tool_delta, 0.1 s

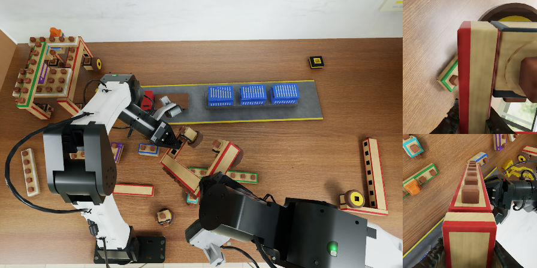R 10 491 75, -45 77 44, -71 -61 35, 31. L -84 671 225, 72 60 -35, 45 -78 -43, 15. Camera 785, -1 93 36, 100 1 0

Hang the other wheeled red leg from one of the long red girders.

R498501498499500502469 L499495500502499501485
